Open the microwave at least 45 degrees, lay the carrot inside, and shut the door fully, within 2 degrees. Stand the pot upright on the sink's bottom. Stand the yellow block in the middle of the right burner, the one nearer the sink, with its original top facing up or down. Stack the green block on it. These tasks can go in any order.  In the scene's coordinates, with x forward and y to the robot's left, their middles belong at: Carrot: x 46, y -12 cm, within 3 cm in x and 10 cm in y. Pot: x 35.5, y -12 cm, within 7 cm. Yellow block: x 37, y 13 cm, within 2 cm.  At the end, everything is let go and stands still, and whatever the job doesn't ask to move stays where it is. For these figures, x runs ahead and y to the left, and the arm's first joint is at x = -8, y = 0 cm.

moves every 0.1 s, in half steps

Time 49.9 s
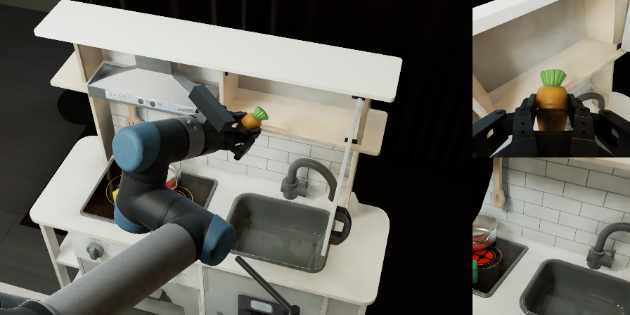C545 R506710483565542564560524424034

hold
hold
hold
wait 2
R523496516508504500490
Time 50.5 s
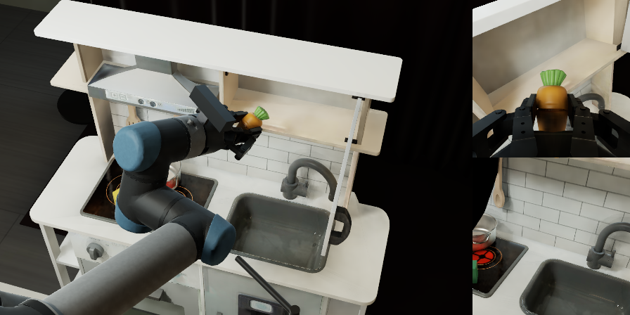C545 R506710483565541564560524424034

R544492533515510499490
R566490552520512501490
R581488566525514500490
R587492575525514500490
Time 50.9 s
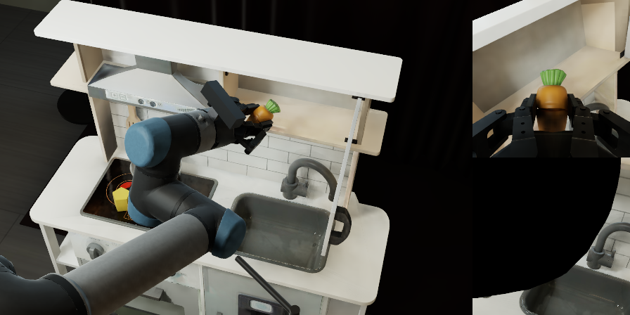C545 R513709488568537564557529423034

R590494580523514499490
R580500574518510500490
R567504565513508499490
R550508549508504500490
